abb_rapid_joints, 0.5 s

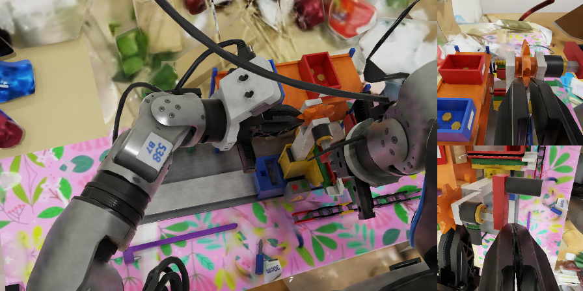R joints -146 -41 112 -37 -53 -52 23, 195 -49 215, 32 -2 -95, -95 3 -32, 0. L joints -53 49 -45 0 -47 13 -49, 267 -28 200, -4 -96 -28, -100 4 0, 5. Camera 20 194 715, 40 -21 -89, -28 -95 10
T_ROB_R: MoveAbsJ [-145.7,-41.5,112.0,-36.8,-52.7,-51.5,22.6], vmax, fine, tool0;
T_ROB_R: g_MoveTo 0.0;
T_ROB_L: MoveAbsJ [-53.5,49.1,-44.6,-0.2,-46.7,12.7,-48.7], vmax, fine, tool0;
T_ROB_L: g_MoveTo 5.5;

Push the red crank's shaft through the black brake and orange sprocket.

T_ROB_R: MoveAbsJ [-144.6,-40.9,113.5,-39.6,-50.5,-47.7,28.1], vmax, fine, tool0;
T_ROB_L: g_MoveTo 0.0;
